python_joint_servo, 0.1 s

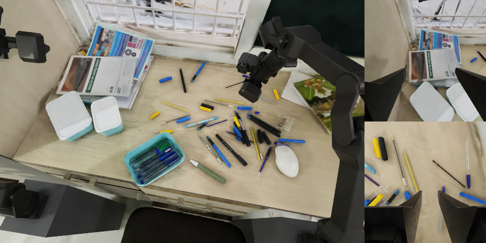R joints 17 134 119 -62 -10 -50, 476 -216 72, 16 23 -96, 92 -38 6, 27. L joints 0 71 73 -44 -1 1, 355 399 276, 74 2 -67, 0 -100 -2, 86. Camera 15 -43 600, 48 6 -88, 13 -99 0
right.servo_j([0.305, 2.335, 2.072, -1.079, -0.170, -0.870])
right.gripper.move(0.027)
left.servo_j([0.003, 1.239, 1.270, -0.766, -0.014, 0.017])
left.gripper.move(0.086)

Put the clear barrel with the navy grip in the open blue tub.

right.servo_j([0.236, 2.443, 2.198, -1.102, -0.190, -0.870])
